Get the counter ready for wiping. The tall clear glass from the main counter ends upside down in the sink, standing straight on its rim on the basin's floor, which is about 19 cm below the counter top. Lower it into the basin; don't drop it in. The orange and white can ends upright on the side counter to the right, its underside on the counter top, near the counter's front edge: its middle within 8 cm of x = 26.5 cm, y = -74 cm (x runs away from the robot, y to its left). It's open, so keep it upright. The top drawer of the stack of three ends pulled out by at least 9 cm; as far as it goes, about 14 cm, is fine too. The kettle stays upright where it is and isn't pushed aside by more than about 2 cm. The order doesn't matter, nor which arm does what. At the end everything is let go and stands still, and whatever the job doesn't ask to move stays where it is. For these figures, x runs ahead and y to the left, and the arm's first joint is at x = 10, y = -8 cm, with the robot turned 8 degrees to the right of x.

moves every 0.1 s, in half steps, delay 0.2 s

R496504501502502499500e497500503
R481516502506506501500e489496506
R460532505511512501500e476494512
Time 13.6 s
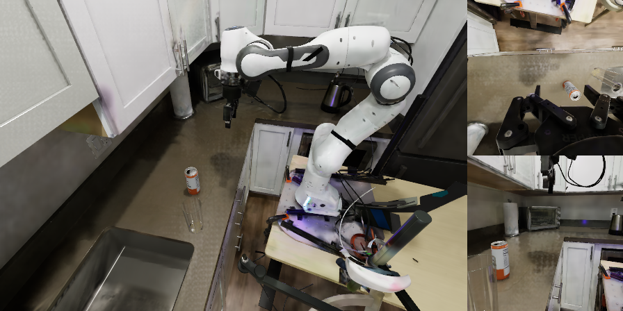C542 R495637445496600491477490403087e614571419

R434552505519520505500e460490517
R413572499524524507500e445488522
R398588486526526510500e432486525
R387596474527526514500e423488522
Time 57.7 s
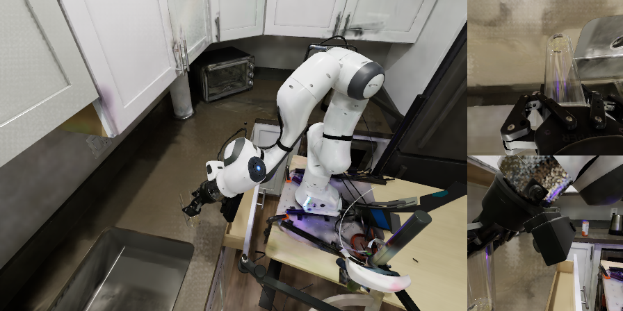C542 R456676375435574519469497405071e581570417

R525498565465530482490
R529500564465530482490
R532502561463530481490
R536504559463530481490
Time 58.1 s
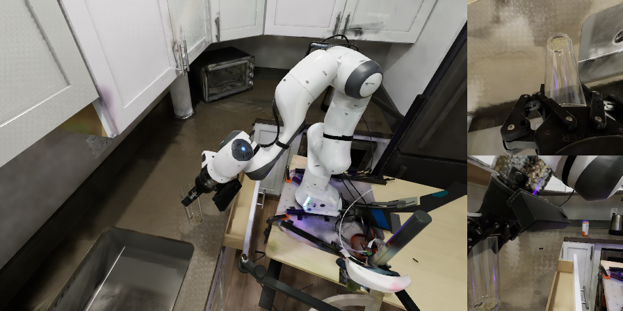C542 R456677383446583514454485413071e582569419

R537506555463530481490
R536510553463528481490
R536512553463528481490
R536516553464530478490
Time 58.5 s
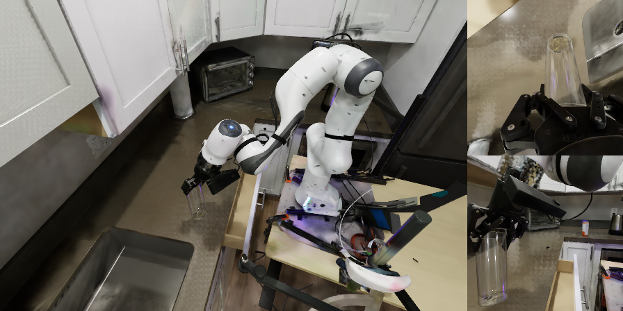C542 R458678393457590505438475426071e584569422

R538518552464530478490
R539520551464530475490
R539520548463530474490
R538522543461530475490
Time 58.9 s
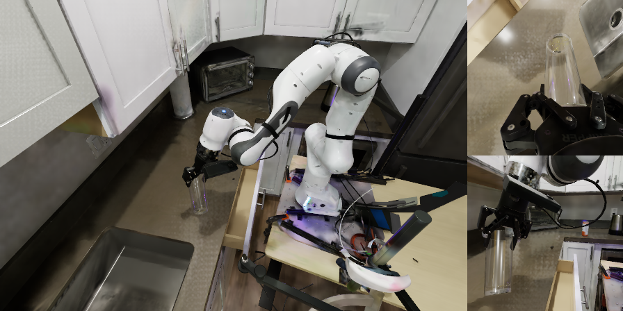C542 R459681402466594493425468442071e585569425

R534522542461530475490
R530522540461530475490
R527526540460530473490
R522528539460530473490
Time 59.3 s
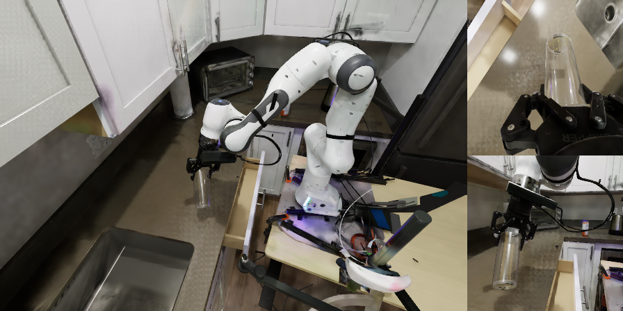C542 R463684412474594480414468461071e584569427

R519532539460530473490
R515534540460530473490
R514536543459530472490
R513536544459530472490
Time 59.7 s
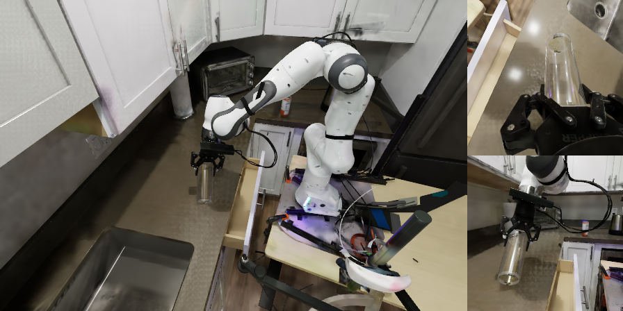C542 R466688420479591465406472482071e581569429

R513536544459530472490
R513538544459530472490
R512538542457530473490
R512544540458528475490
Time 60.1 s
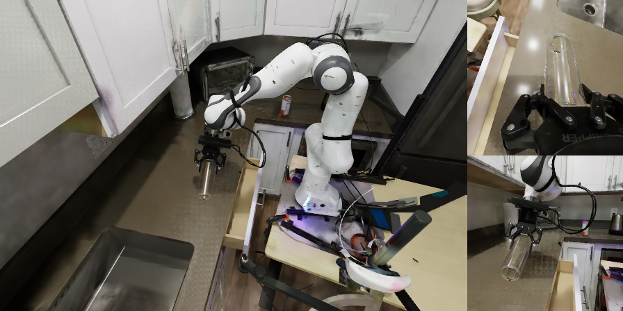C542 R468694428483585451402482502071e573571430

R509550536460528476490
R508556522471520480490
R504558507477512485490
R502544493485504489490
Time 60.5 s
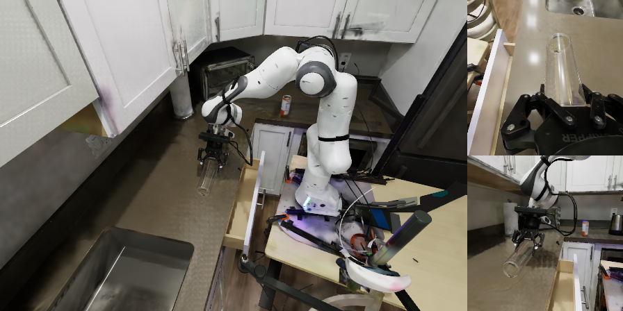C542 R470701436483577439402493519071e563574432

R503528485488502492490
R503510482489502493490
R505500481491502495490
R509498482491502495517
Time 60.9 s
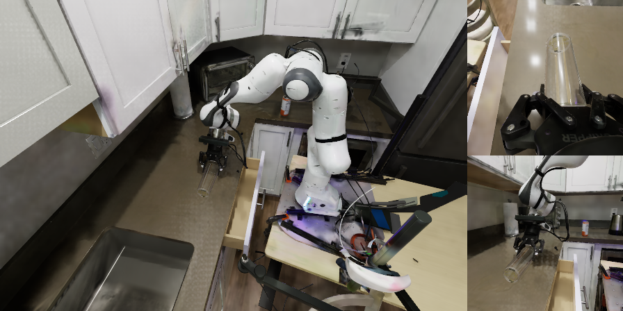C542 R470708439483576437402497522071e556578432

R509498482491502495517
R509498482491502495517
R512500483491502495509
R513504487492502494500
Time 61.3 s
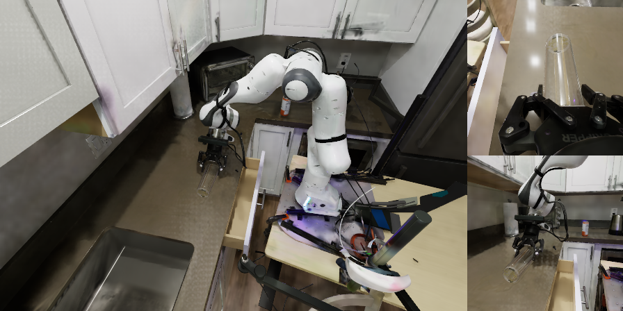C542 R469707438483575436402497522083e555578432

R511506491495502494500
R507506496
R505506496
R503504497
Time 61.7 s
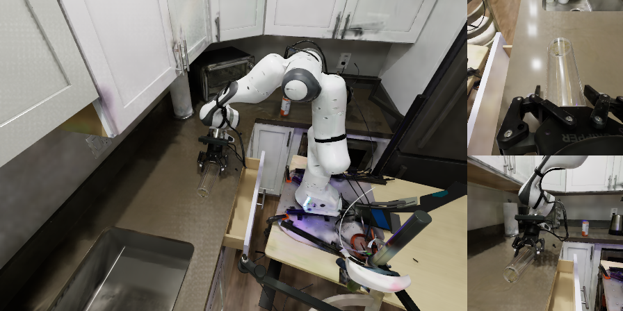C542 R470707437484573433402499522087e555578432

hold
hold
R502486509512500498500
R504474517522500495500
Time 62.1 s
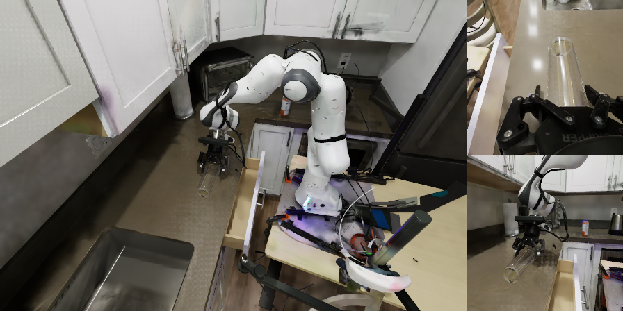C542 R470708436485573433403500522087e555578432

R503472510536498494500
R500470497548498492500
R498474478553498492500
R500478469556498493500
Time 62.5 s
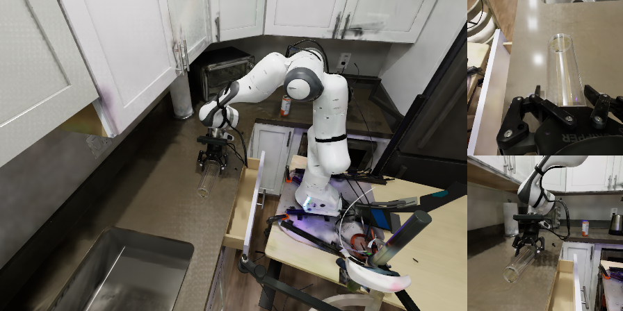C542 R470707438488579440403502523087e557577432

R500482466556498493500
R501484470556498493500
R498486473555498494500
R495488475554498497500
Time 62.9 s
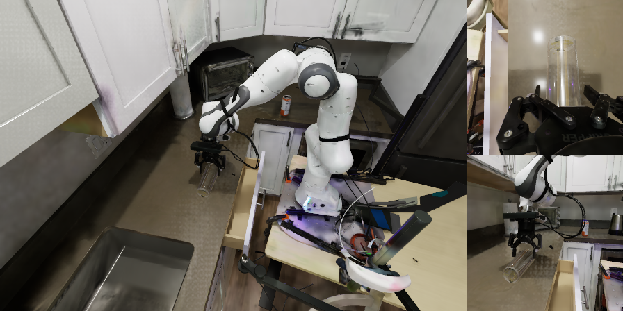C542 R469705434495593464403503523087e564574428

R492490475554498497500
R491492474554498497500
R490494472553498495500
R484494471553498495500
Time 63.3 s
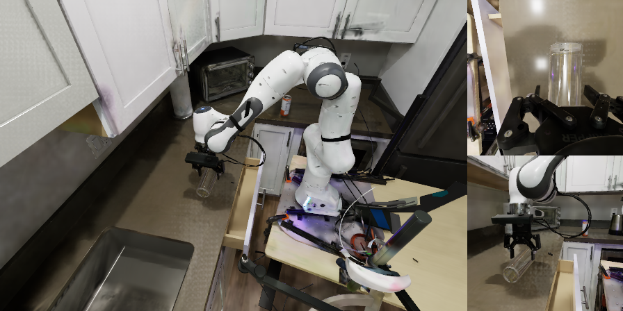C542 R470704430502600491403504523087e567573425

R481498474552496494500
R478502477552496491500
R477506478554496490500
R474508478556496490500
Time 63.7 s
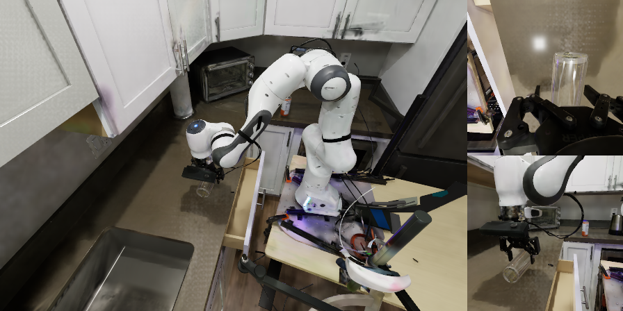C542 R470704425505598516403501524087e565573421

R472510476558496489500
R471512474558496489500
R471514474555496488500
R469512479549496491500
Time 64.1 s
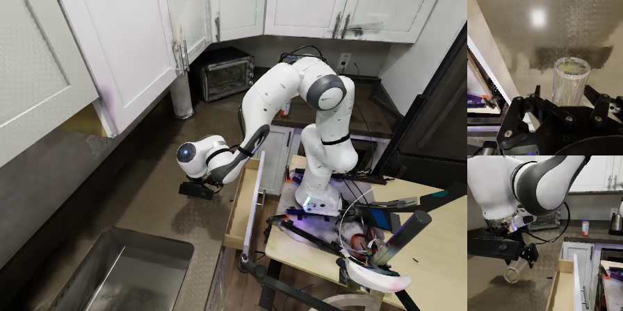C542 R470705421512590541403501524087e558577414

R470508483543494493500
R472508492536494494500
R474508500532494495500
R477508506530494496500
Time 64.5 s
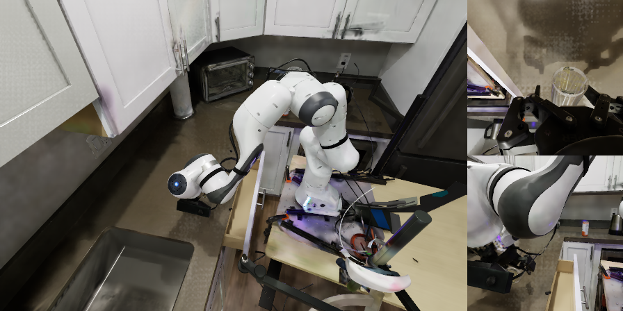C542 R469708417517578560403501525087e550584404

R478508508530494496500
R480504504526494497500
R480500501519494498500
R480494498513494500500
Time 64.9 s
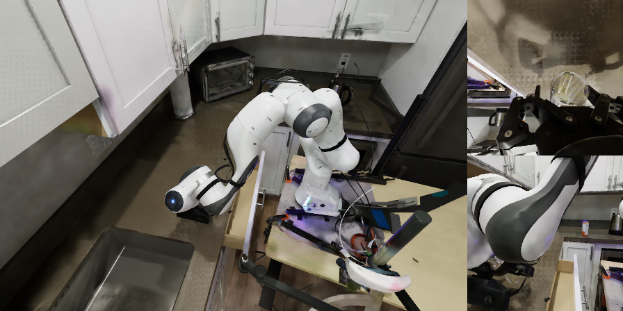C542 R469711418519569570403501525087e545589399

R480488498508494501500
R483486498506492501500
R483486498506492501500
R489490499506494501500
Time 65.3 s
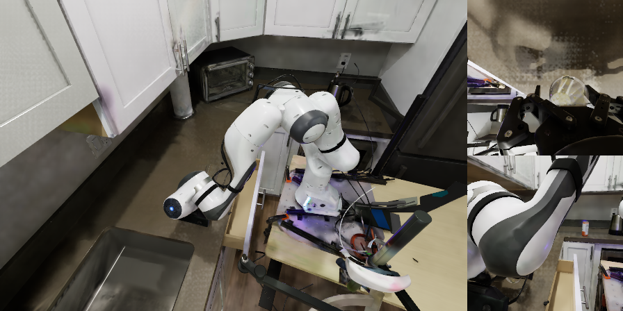C542 R468712418520566573403501526087e543592397

R493494498
R496498501
hold
R498502504
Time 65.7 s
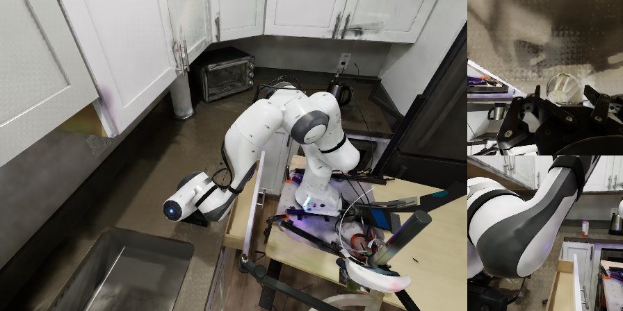C542 R466710418518564575403500523087e544592396

hold
hold
hold
hold
